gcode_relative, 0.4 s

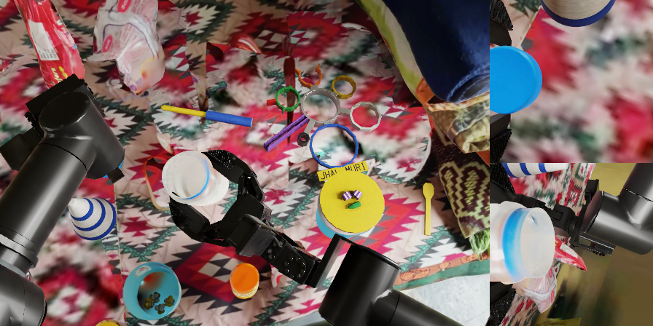R 422 49 156, 80 59 -13, 60 -75 28, 74. L 546 214 5, -1 1 -100, 91 42 0, 77. Camera 158 6 865, 34 -8 -94, -23 -97 0

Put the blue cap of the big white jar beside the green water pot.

T1 G91 G1 X11.5 Y-9.4 Z0.0 A5.3 B6.0 C-1.5 S33.0
T2 G91 G1 X0.0 Y0.0 Z0.0 A0.0 B0.0 C0.0 S36.1
